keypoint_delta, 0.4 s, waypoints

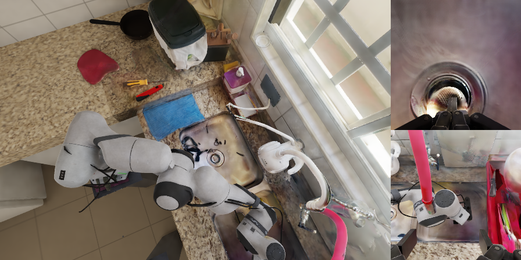R 185 584 -290, 45 87 21, 39 2 -92, 88. L 293 1119 -243, 3 100 -9, -88 -1 -47, 0. Camera 978, 0 95 30, 100 0 0

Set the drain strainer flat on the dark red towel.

R500500500498500504502500496 L507513501499500497507499501
